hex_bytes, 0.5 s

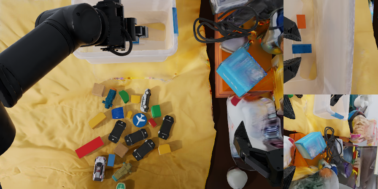R 261 766 105, -12 58 81, 99 -1 15, 95. L -25 937 353, 19 94 29, 98 -19 -1, 37. Camera 986, 0 98 19, 100 0 0

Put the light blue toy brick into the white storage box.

8008008008008008000008A39282E880B9227F69A9
